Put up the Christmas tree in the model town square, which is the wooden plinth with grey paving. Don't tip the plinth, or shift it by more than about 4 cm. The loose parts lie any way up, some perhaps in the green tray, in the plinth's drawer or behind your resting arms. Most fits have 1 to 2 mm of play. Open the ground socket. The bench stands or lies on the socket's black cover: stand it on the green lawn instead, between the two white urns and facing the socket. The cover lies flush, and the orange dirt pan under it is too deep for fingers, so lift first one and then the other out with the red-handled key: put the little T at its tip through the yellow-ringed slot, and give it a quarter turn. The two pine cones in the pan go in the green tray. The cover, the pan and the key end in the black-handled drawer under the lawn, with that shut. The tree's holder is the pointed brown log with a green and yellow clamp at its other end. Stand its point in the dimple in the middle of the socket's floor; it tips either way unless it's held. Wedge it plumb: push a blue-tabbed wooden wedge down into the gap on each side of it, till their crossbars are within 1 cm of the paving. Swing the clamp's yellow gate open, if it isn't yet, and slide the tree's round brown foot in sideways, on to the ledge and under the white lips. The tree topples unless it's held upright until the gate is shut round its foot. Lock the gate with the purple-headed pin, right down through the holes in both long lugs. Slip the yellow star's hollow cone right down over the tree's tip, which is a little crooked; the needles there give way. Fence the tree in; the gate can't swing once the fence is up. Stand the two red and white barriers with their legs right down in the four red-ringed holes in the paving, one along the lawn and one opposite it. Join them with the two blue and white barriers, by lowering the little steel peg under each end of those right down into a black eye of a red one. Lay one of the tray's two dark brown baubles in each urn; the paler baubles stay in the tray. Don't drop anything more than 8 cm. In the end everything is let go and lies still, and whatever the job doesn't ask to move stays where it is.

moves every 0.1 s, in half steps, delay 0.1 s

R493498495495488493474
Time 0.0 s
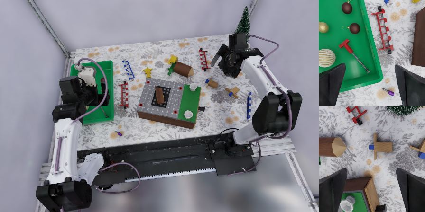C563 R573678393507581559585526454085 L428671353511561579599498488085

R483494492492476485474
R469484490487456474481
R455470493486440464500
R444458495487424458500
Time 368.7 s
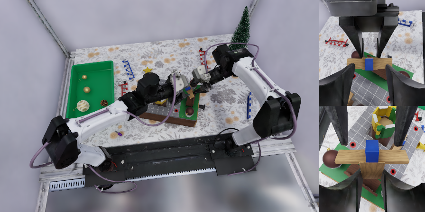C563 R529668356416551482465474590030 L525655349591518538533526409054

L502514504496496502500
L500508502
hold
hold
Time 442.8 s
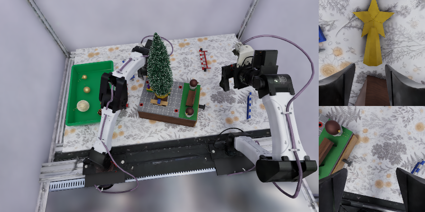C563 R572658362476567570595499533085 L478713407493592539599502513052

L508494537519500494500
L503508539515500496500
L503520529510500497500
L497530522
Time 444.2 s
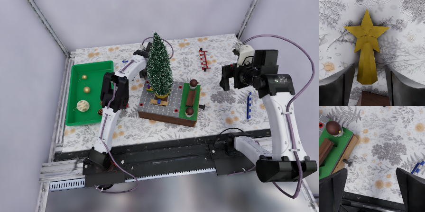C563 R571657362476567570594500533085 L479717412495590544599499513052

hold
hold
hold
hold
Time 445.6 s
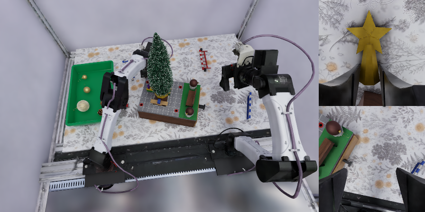C563 R571657362476567570594500533085 L478715411495591542599500513032

L495372507527510493490
L489340511550518486490
L476316495564524483490
L479272508581528477490
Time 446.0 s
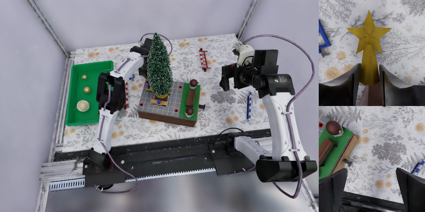C563 R571657362476567570594500533085 L475704406497588548600500508032

L498250516590528472490
L511258505588530474490
L522280486577530477490
L527298473569530480490
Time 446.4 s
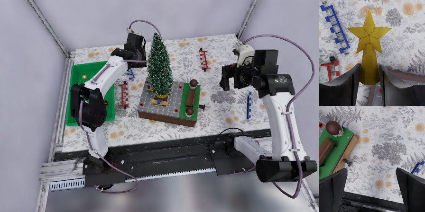C563 R571657362476567570594500533085 L471672405510564576599490495032

L533302464565530481490
L533298458563530481490
L536294450562530483490
L539294444562530483490
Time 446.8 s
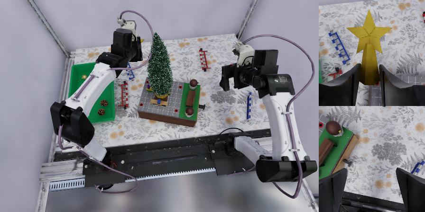C563 R571657362476567570594500533085 L471647399521542588598487483032

L537298440562530483490
L535298440562530483490
L534296438562530483490
L534290436564530483490
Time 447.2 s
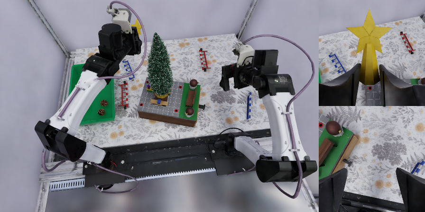C563 R571657362476567570594500533085 L474624391531520593595488471032

L534276432567532482490
L531266425571532482490
L528264415573532482490
L529268407575532483490
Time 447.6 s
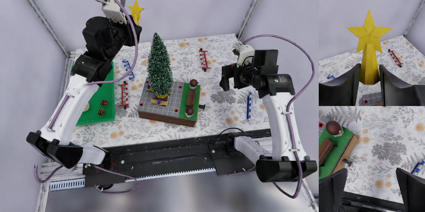C563 R571657362476567570594500533085 L476599385540496591591491460032

L536284379581534481490
L539300358589536480490
L543346328593538479490
L539386309595536477490
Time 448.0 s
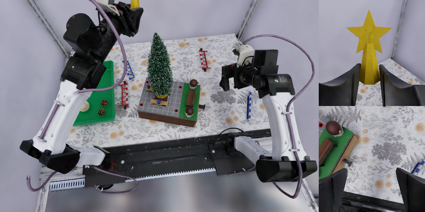C563 R571657362476567570594500533085 L482576370550465579584500446032

L530420318589532476490
L520428333585526476490
L518442383569518478490
L525466424552512482490
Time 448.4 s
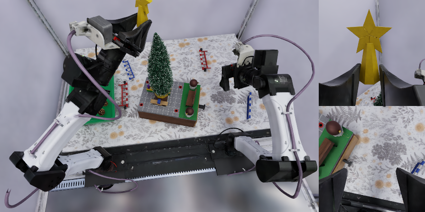C563 R571657362476567570594500533085 L488572349556439555576513437032

L531484463534508488490
L535500492521506494490
L530508502512504499490
L523510497508506501490
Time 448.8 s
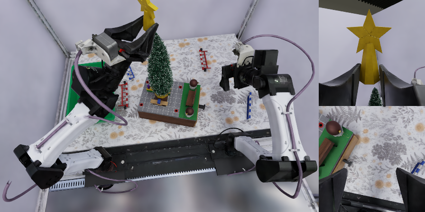C563 R571657362476567570594500533085 L493572347555432548576517437032

L512502487506506501490
L506496481506506499490
L504494480506506499490
L504494482506506499490
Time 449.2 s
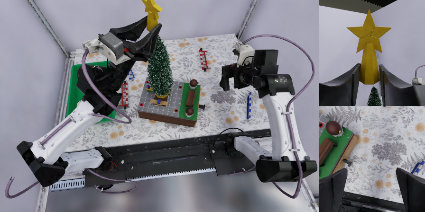C563 R571657362476567570594500533085 L494573348556432548575517437032

L502494482508506499490
L502494482508506499490
L502496484506506499490
L504496486506504501490
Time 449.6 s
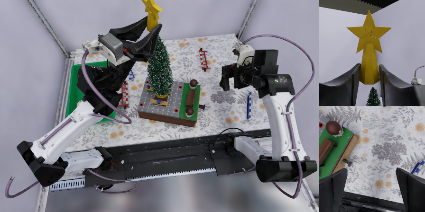C563 R571657362476567570594500533085 L494573347556431547575518436032

L501496488
L501496492
L498498496
hold
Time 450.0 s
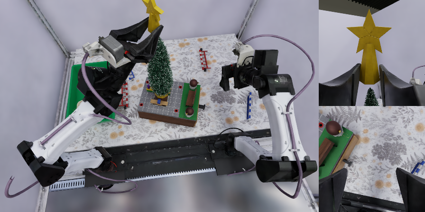C563 R571657362476567570594500533085 L495572346557430544574519435032

hold
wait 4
L494500497505502493490
L491496493514504488490
L494508497514504488490
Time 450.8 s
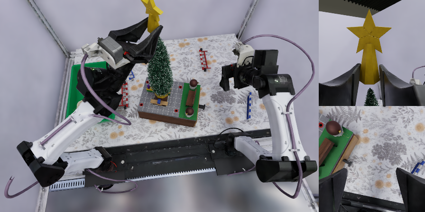C563 R571657362476567570594500533085 L494573345556429543574520436032

L500512500514506488490
L501518508509504491490
L504524517503502494490
L504526519
